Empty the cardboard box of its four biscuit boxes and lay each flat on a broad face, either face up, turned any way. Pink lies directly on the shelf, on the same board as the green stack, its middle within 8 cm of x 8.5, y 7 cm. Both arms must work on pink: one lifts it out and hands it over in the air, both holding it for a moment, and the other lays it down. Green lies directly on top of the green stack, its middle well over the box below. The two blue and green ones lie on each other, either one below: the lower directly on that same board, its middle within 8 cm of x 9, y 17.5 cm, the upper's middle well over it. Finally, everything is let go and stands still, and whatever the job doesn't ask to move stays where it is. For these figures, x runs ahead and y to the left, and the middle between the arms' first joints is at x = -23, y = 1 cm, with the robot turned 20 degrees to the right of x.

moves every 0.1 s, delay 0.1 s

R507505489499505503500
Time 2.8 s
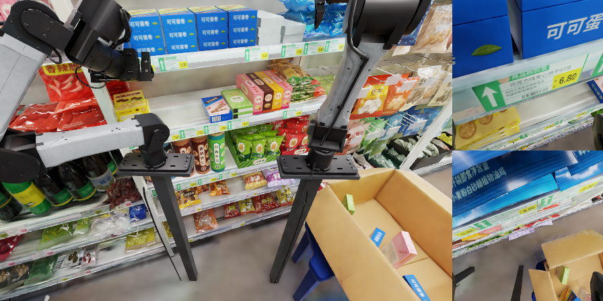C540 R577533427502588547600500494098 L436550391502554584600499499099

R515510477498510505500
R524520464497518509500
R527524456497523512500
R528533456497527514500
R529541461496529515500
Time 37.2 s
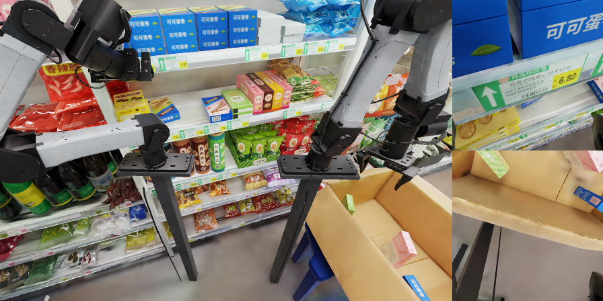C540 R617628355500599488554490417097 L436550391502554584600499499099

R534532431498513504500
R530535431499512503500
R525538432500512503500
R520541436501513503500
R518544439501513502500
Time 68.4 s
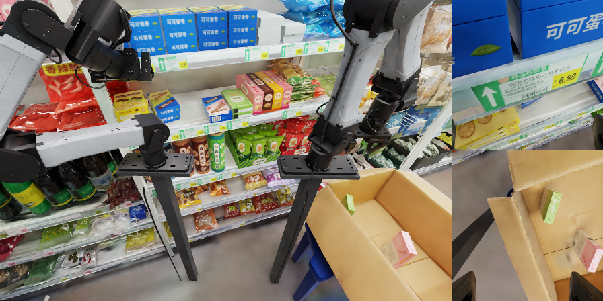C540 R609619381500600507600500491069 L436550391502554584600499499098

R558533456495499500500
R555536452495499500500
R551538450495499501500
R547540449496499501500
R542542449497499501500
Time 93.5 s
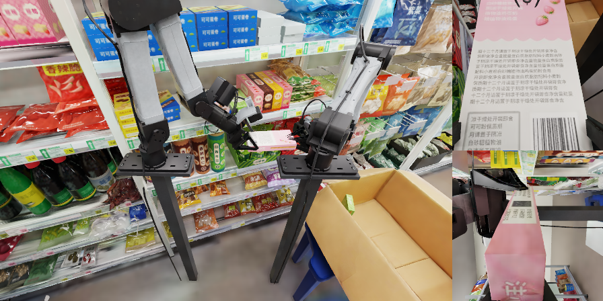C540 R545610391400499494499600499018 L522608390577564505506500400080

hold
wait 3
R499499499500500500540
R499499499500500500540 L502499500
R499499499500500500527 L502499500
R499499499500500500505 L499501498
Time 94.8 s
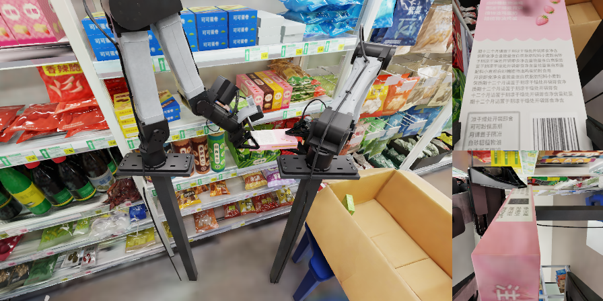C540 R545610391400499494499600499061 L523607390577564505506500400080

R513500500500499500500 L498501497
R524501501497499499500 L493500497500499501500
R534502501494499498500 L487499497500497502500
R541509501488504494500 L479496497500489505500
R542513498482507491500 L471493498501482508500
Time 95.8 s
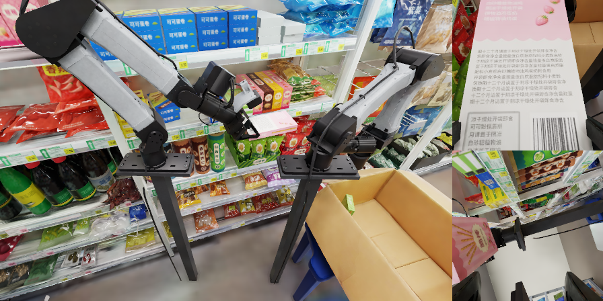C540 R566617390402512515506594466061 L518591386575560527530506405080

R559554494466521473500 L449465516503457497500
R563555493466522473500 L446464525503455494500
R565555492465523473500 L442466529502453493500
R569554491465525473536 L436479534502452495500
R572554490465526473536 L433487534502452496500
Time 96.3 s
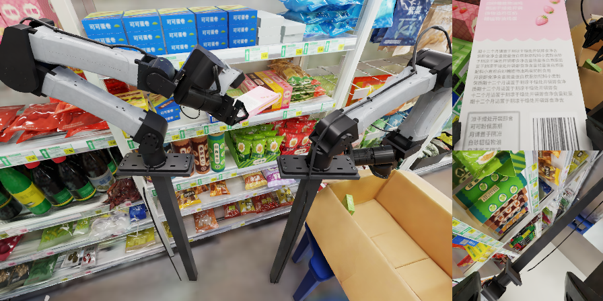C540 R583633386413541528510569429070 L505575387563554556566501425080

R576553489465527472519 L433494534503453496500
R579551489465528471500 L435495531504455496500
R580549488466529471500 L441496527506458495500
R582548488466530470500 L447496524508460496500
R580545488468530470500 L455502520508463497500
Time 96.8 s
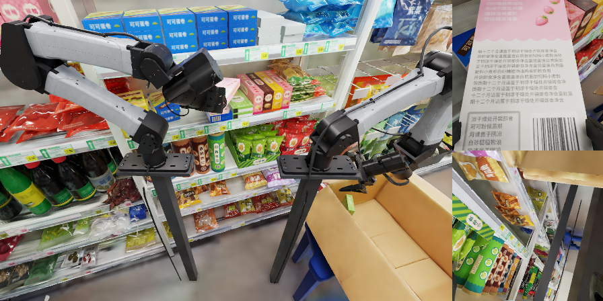C540 R600650381433570525497532405097 L487573395532554578594494466080

R577543489470529471500 L461504517508465497500
R565537492476525475500 L468511515507468498500
R554532495481521478500 L473516513506470500500
R541526497486515483500 L475517512505475503500
R533521499490511486500 L477515511504480506500
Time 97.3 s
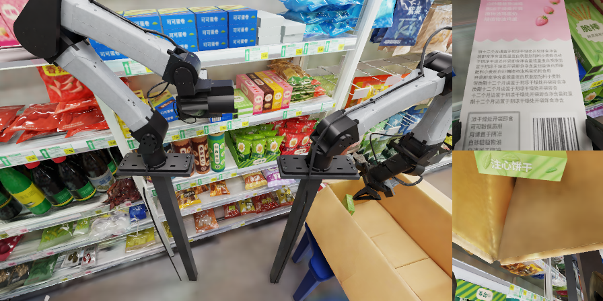C540 R615661377455588515475504403097 L479582399499555583600495504080

R529516502494507488500 L481508509504486505500
R528513503497505488500 L485504507503491504500
R527511503498504489500 L488499505504495503500
R526511503499503490500 L489496505504497503500
R524510502499502490500 L489495505504498504500
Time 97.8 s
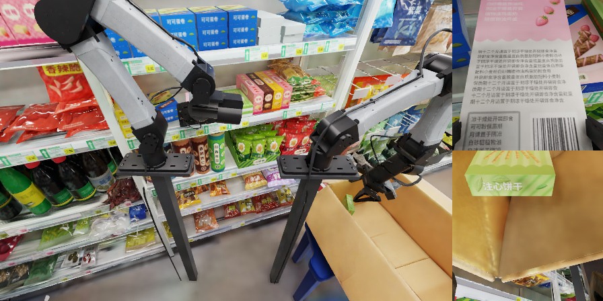C540 R617663377459590512470499405097 L476587400486556582598497518080

R524510503499502490500 L488495504504498505500
R525510503499502490500 L488494504504498506500
R524509503499502490500 L488494504504498506500
R524509503499502490500 L488494505504499506500
R524509503499502490500 L486494505504499507500
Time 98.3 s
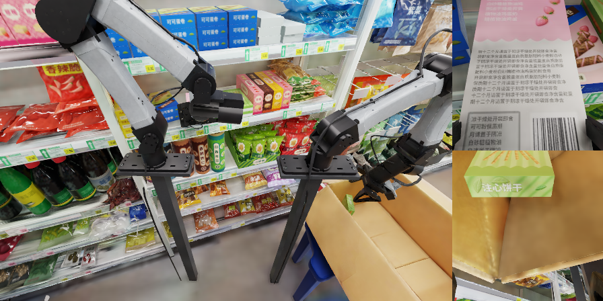C540 R617663377459590512470499405097 L476587400487556582598495519080

R524509503499502491500 L486494505504499507500
R524509503500502491500 L486494504504499507500
R522508503500502491500 L487494504504499507500
R520508503500502492500 L486495504504499507500
R519507502500501492500 L486494504504499507500
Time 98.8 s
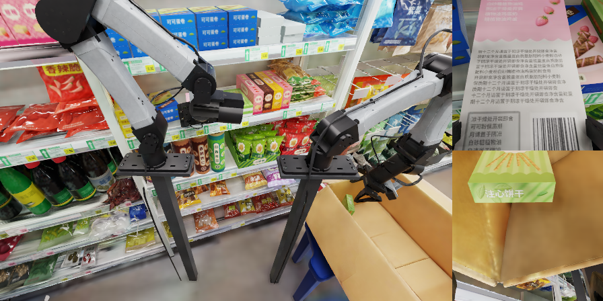C540 R618664377461591512469499405097 L476587400486556582598495519080

R518507502500501493500 L487494504504499507500
R518507502500501493500 L486494504504499507500
R518507503500501493500 L486494504504499507500
R518507502500501493500 L486494504504499507500
R518507502500501493500 L486494505505499507500
R518507502500501493500 L486494505505499507500
R518507502500501493500 L487494504504500507500
R518507502500501493500 L487494504504500507500
R517506502500501493500 L487494504504500507500
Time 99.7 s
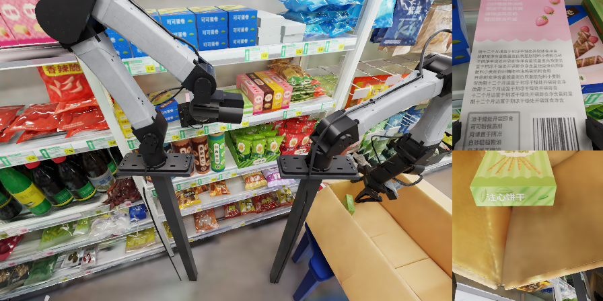C540 R619664377462592512469499405097 L476587400486556582598495520080

R512504502500501495500 L486494504504500507500
R507502501500501497500 L487494504504500507500
R504501501 L487494504504500507500
R503501501 L487494504504500507500
R503501501 L487494504504500507500
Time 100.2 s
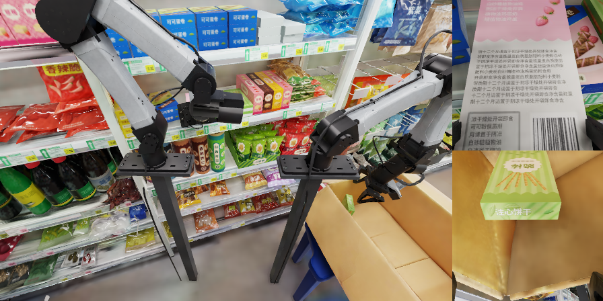C540 R622666377466593512468500405097 L476587400486556582598495520080

R503501501 L487494504504500507500
R503501501 L487495504504500507500
R503501501 L489495504504500506500
R503501501 L491497503503500504500
R502500500 L493498502502500504500
L493499502502500503500
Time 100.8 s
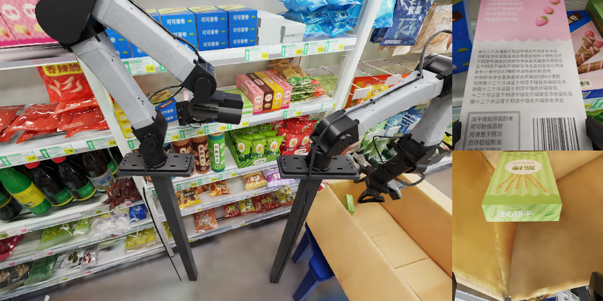C540 R623666377466593512468501405097 L475586401484554583598498520080

L494499502502500503500
L494499501502500503500
L494499501502500503500
L494499501502500503500
L495499501
L495500501
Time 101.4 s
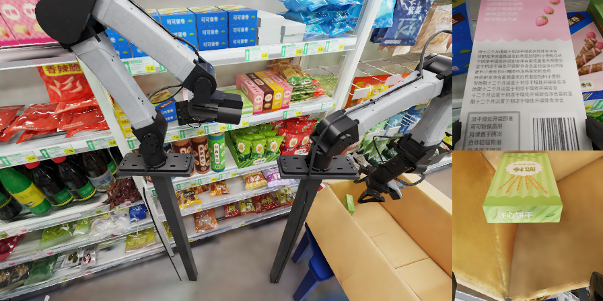C540 R623666377467594512468501405097 L474586401483554583598499520080

R501506500500499499500 L494501504500499502500
R501513501501499498500 L493503508498499502500
R502523501501499497500 L491505514494498502500
R503530501501498497500 L493508517492498501500
R505529501501498498500 L495512517490500501500
R506526502501498498500 L499515516489502501500
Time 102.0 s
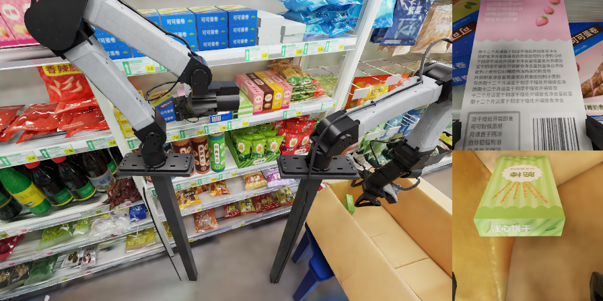C540 R622673377467594512468501405097 L470585406477556579596500529080

R506517502 L502518512490504500500
R505511501 L505519509492505499500
R503505501 L508517505495506498500
R503503501 L509516502496505497500
R501502501 L509513500496505496500
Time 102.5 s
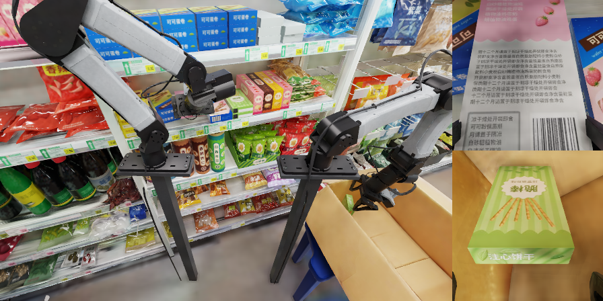C540 R623678377468594512468502405097 L467589411473561575595505530080

L509511499497504495500
L508511498497503495500
L508511498497503495500
L508510498496503495500
L507510497496502495500
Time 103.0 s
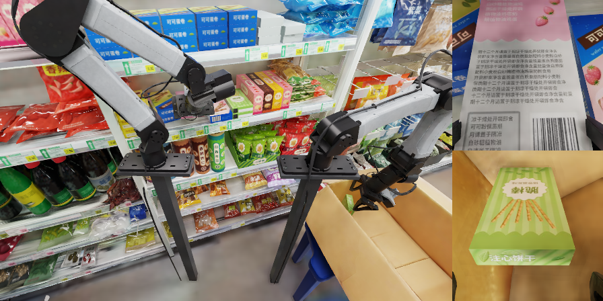C540 R623679377469594512468502405097 L467589411474561575596506528080

L507510497497502495500
L508510497497502495500
L508510497497502495500
L507510497497502495500
L507510497497502495500
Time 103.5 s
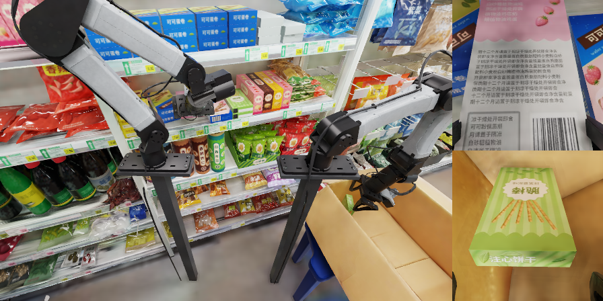C540 R623679377469594512470502405097 L467589411474561575596506528080

L507510497497502495500
L507510497497502495500
L507510497497502495500
L507510497497502495500
L506509497496502496500
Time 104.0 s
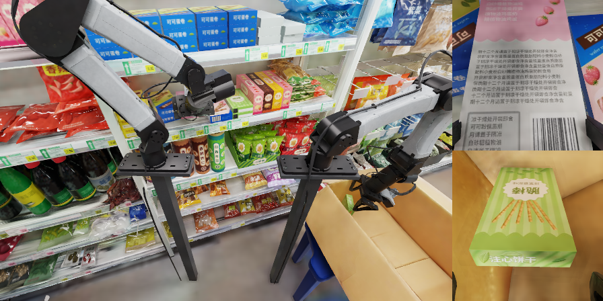C540 R623679377469594512470502405097 L467589412475560576596505528080

L505508497496502497500
L505507497496501497500
L504507496496501497500
L504507496496501497500
L504508496496501498500
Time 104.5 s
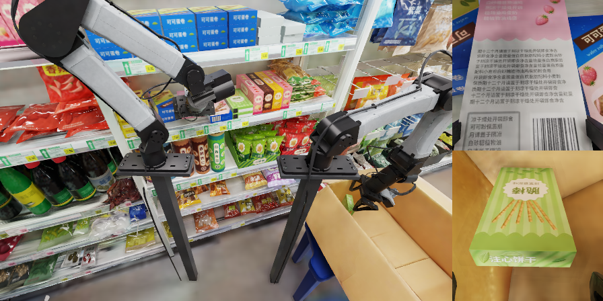C540 R623679377469594512470502405097 L468590412476560576596504527080

L504507496496501498500
L504507496496501498500
L504508496496501498500
L504508496496501498500
L503508496496501498500
L504508496496501498500
L504507496496501498500
L503507496496501498500
L503507496496501498500
L503507496496501498500
R500503500 L504510496495501498500
R500506500 L504513496494502497500
R500506500 L504514496494502497500
R500507500 L504517496493502497500
R501507500500500501500 L504518496492501497500
R503507500 L503518495492501497500
R501507500 L502520494491501498500
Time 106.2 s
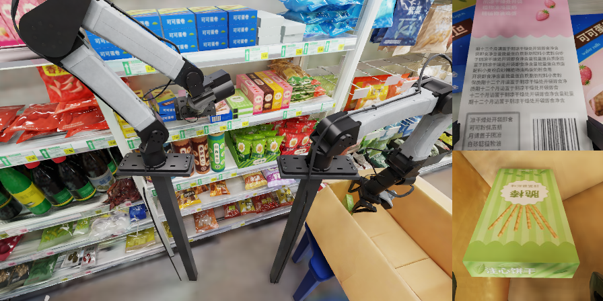C540 R623682377468594512470502405097 L469591413478560577596501526080

R498506500 L501522494491501498500
R497506499 L499522493490501499500
R498507499 L496520495492501501500
R499507500 L495512501497500502500
R500506500 L497506505
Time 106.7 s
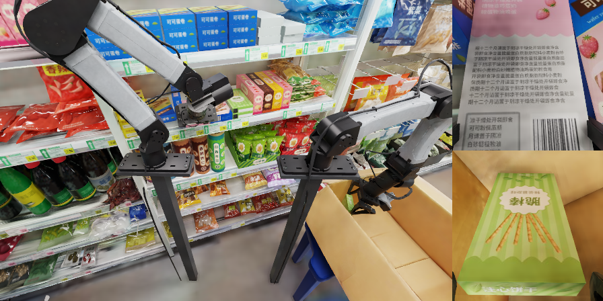C540 R623685377468594512470502405097 L470598410483569570597499524080

R500506500 L497504508502499503500
R500507500 L497503509503499503500
R501507500500500501500 L497502509504499503500
R501507500 L496502510504500503500
R500507500 L496502511504500503500
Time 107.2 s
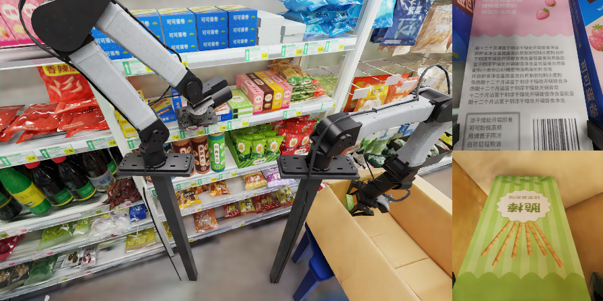C540 R624688377467594512470502405097 L470601411484570569597498525080

R498505499 L496502511503500503500
R496503499 L497502508502500503500
R497501499 L497501505502500503500
R498499499500500501494 L497500503502500503500
R499499499500500501494 L497500503
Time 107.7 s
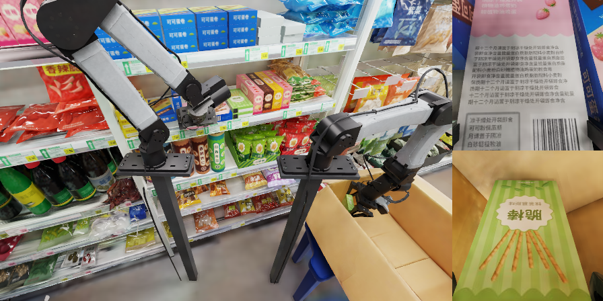C540 R624690377467594512470501405096 L470602413484569570597498524080

R499499499500500501487 L497500503501499503500
R498499499500500501487 L497500503501499503500
R498499499499500501487 L497500503
R500500500500500500487 L500500500500500500500
R500500500500500500487
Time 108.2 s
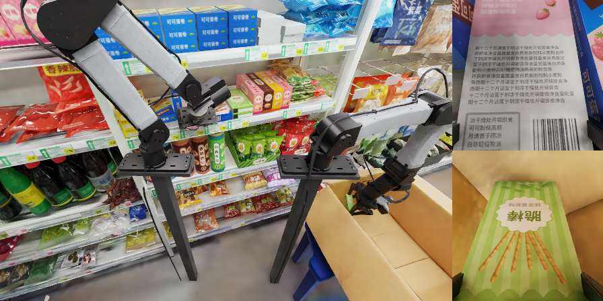C540 R624690377467594512470502405077 L470602413484569571597498524080

R500500500500500500487 L500499500
R500500500500500500487
R500500500500500500494 L500499500500500500514
R500500500500500500494 L500499500500500500509
R500500500500500500494 L499499500500500500505
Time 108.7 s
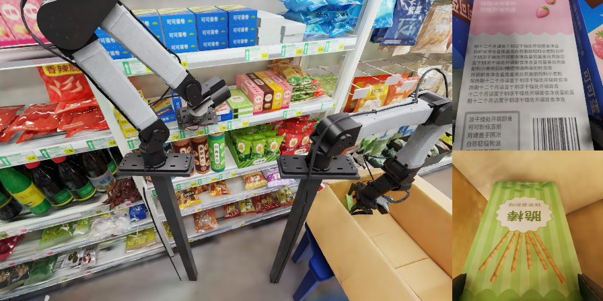C540 R624690377467594512470502405075 L470603413484570570597498524087

R500500500500500500504 L499497501
L498496502
L498496503502499501500
L498495503503499502500
R500493500 L497493500502498502500
R500487500 L496489496502498503500
R499475499 L495483491501497503500
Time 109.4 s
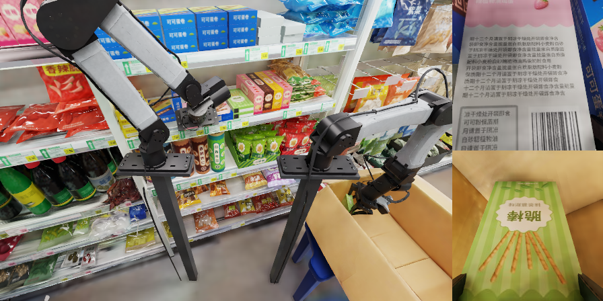C540 R624690377467594512470502405075 L470603412485571569597498524089

R499462499500498501500 L494477488502496504500
R504448497500496499500 L497469487503497504500
R511440497501494497500 L498465487504498504500
R510433493501490496500 L501462484505505505500
R502430488500488498500 L503460482505510506500
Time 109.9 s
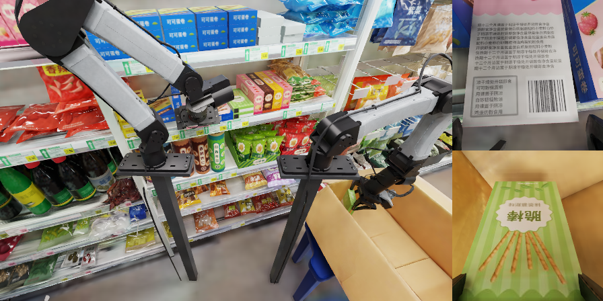C540 R623679377469594511473502404075 L472598406487573567598498521089

R491427485499485499500 L509458478503520506500
R484425483498483499500 L512457477502527506500
R475422486498481499500 L511453476499533505500
R471421491498480499500 L508451475496538505500
R461423499498478499500 L496447477496538502500
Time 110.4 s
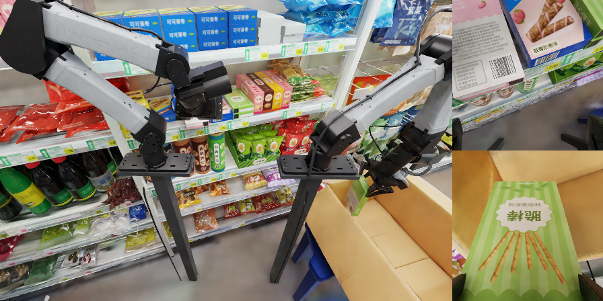C540 R622653374474596506492504400075 L480584395512574567599494490089

R452425506498476499500 L486446478498537499500
R441430512499474500500 L471450482501529496500
R435434514499474500500 L461455486504520494500
R430440514499474500500 L460464491505510494500
R427445512499475500500 L463470493506503494500
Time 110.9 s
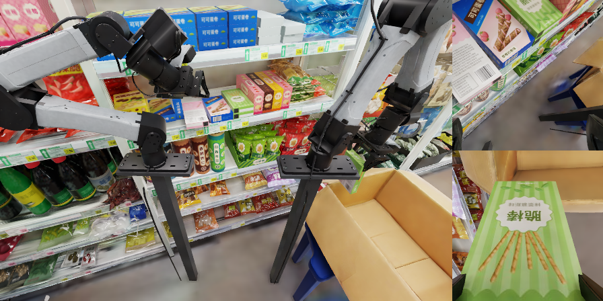C540 R606626381481598499525504403075 L474564389545569557588478458089

R425450508500476500500 L474479495506501496500
R425454504500477500500 L482484497505500498500
R426458499502479500500 L490488499504500499500
R428461495503480500500 L494487499504500499500
R433463490504481500500 L497486500504501498500
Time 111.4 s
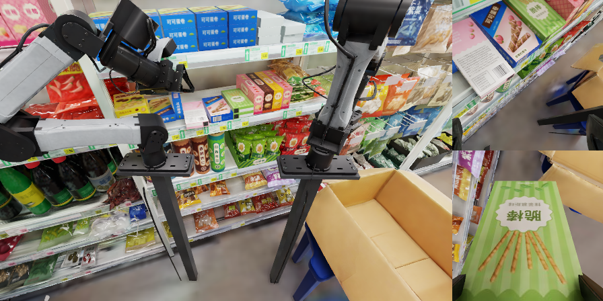C540 R581606390491600500564506424075 L466561387546566559588476458089

R437465487505481500500 L498486500504502497500
R443466484507482501500 L500485500504503497500
R448465486509483501500 L499485500504502497500
R454461489513484501500 L496485503505499497500
R457459492515483502500 L495484505505496496500
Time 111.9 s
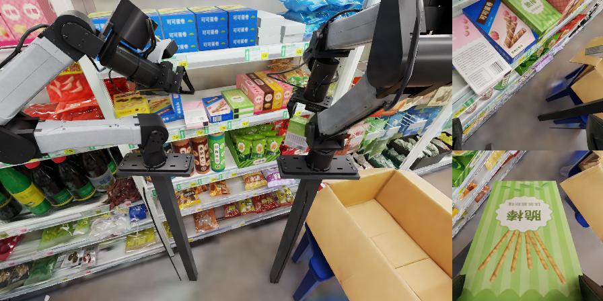C540 R556593389492599509589511456075 L466561386548567557586477454089

R462459492517484503500 L495484505505497496500
R465460493519485503500 L496484504505497496500
R467460495521485504500 L496484504505498496500
R466458498524486506500 L496484504505498496500
R464456503527487509500 L497484503505498496500
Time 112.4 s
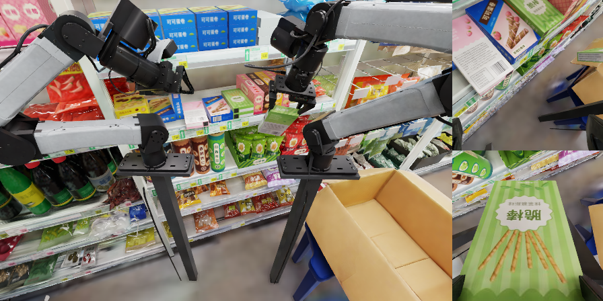C540 R537579384482595524598520496075 L466561386547567557587477456089

R461454507530487512500 L496484504505498496500
R455454511534488515500 L497484503505498496500
R446451515537488519500 L498484503505499496500
R438451515540490521500 L498484503504499496500
R433453514540493523500 L499484502505500496500
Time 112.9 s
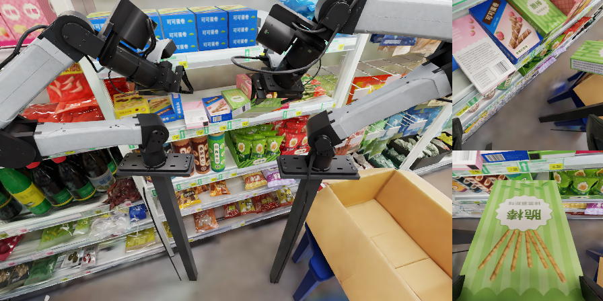C540 R521569380465583543591520536075 L465561387546567558587477457089

R434461513540496521500 L499484502505500496500
R439470513539499520500 L498484503505499496500
R452480522535504516500 L499484503505500496500
R460484529532507515500 L499484503505500496500
R474487543526512514500 L499484503505500496500
